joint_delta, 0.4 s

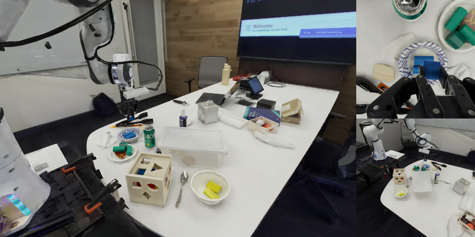R joints 8 41 22 -112 -27 148 -43, 523 301 164, 0 -1 -100, -100 0 0, 28. Camera 81 -513 586, 64 63 -44, 69 -72 -2

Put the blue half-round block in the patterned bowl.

R546544466540472488537472
